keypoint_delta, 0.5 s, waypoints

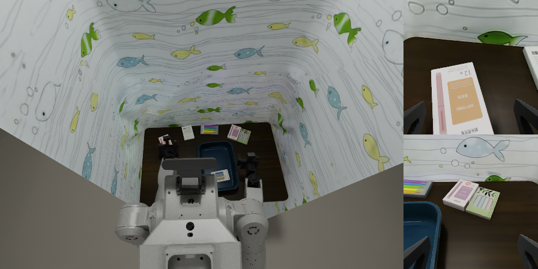R 296 1263 524, -3 36 93, 100 -1 4, 89. L -229 1341 645, -18 53 83, 98 1 20, 89. Camera 1421, 1 88 47, 100 -1 0

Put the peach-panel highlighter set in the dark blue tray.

R500500500 L495506532475513501476515467
